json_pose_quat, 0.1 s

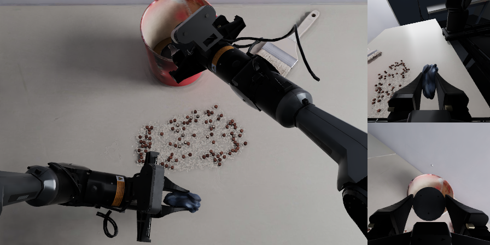R 460 -15 202, 73 45 -51, 61 -76 21, 74. L 166 2 85, 0 -85 -52, -99 8 -14, 25. Camera -2 -8 850, 40 1 -92, 0 -100 -1
{"right": {"position": [0.460, -0.015, 0.202], "rotation": [0.076, -0.800, -0.337, -0.491], "gripper": 0.074}, "left": {"position": [0.166, 0.002, 0.085], "rotation": [0.316, 0.565, -0.664, 0.374], "gripper": 0.025}}

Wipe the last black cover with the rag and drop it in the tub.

{"right": {"position": [0.483, -0.008, 0.194], "rotation": [0.097, -0.829, -0.289, -0.468], "gripper": 0.032}, "left": {"position": [0.166, 0.002, 0.075], "rotation": [0.339, 0.577, -0.648, 0.364], "gripper": 0.000}}
